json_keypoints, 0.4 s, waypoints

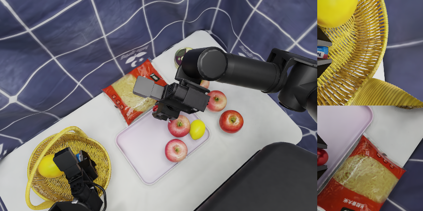R 346 -86 116, 31 21 -93, 61 -79 2, 27. L 391 221 36, 70 -4 -71, -11 -99 -5, 21. Camera 168 45 832, 25 -19 -95, -60 -80 0
{"right": {"points": [309.5, -112.1, 227.3, 332.2, -67.9, 115.6, 360.6, -104.8, 116.5]}, "left": {"points": [306.9, 225.9, 121.0, 389.0, 200.5, 34.8, 393.5, 241.2, 36.9]}}

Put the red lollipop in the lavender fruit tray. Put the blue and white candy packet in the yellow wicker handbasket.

{"right": {"points": [287.6, -67.6, 212.6, 320.3, -29.3, 102.6, 336.5, -55.1, 102.6]}, "left": {"points": [309.4, 226.0, 119.0, 390.9, 193.6, 32.5, 396.9, 248.7, 35.3]}}
